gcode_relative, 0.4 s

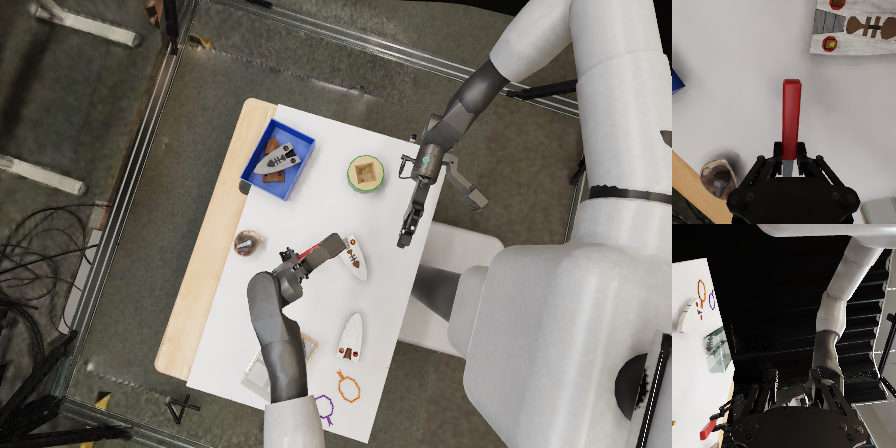R 196 -102 243, 10 99 11, 2 -12 99, 35. L 416 2 82, 2 -18 -98, -72 68 -14, 16. Camera 325 -62 927, 2 -6 -100, -97 -25 -1

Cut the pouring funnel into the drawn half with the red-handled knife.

T1 G91 G1 X0.0 Y0.0 Z0.0 A0.0 B0.0 C0.0 S36.3
T2 G91 G1 X-11.9 Y-23.4 Z4.1 A-2.8 B1.8 C16.4 S0.0
